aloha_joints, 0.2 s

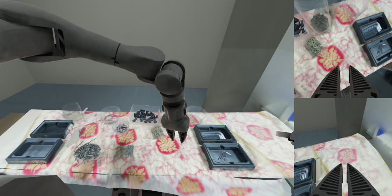R joints -139 -33 65 -138 86 -56 -28, 112 -572 137, 71 -28 -65, -37 -93 0, 12. L joints -18 21 109 -116 -166 15 59, 118 -118 106, 13 -22 -97, -42 -90 15, 28. Base. Camera -233 26 557, 84 -1 -54, -1 -100 0
[-0.313, 0.360, 1.896, -2.022, -2.895, 0.266, 1.028, 0.24, -2.425, -0.575, 1.127, -2.416, 1.498, -0.982, -0.494, 0.10, 0.000, 0.000, 0.000]

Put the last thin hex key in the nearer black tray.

[-0.374, 0.511, 1.975, -2.115, -2.930, 0.246, 1.012, 0.24, -2.425, -0.575, 1.127, -2.416, 1.498, -0.982, -0.494, 0.11, 0.000, 0.000, 0.000]
